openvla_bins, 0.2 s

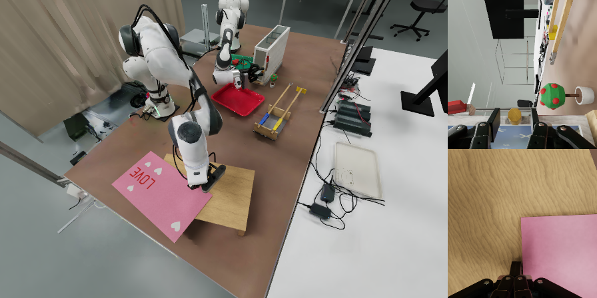R -97 157 785, -1 59 80, -60 64 -48, 0. L 275 -558 1282, 97 -21 13, 1 59 81, 42. Camera 864, -2 -59 -81

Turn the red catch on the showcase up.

127 129 127 128 129 130 1 128 128 128 128 128 128 123
